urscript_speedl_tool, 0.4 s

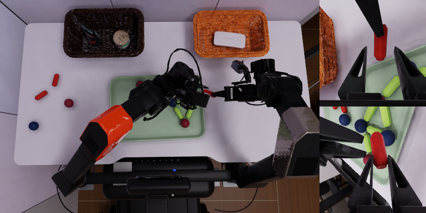R 204 758 159, -71 70 11, 71 69 16, 19. L 163 753 164, 83 55 6, -23 44 -87, 36. Camera 874, 0 99 15, 100 0 0

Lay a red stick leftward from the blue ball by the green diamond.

speedl(in_tool([0.000, 0.000, 0.000, 0.00, 0.00, 0.00]), a=5) # right
rq_move(255) # right
speedl(in_tool([0.000, -0.001, 0.037, 0.00, 0.00, 0.00]), a=5) # left
rq_move(158) # left
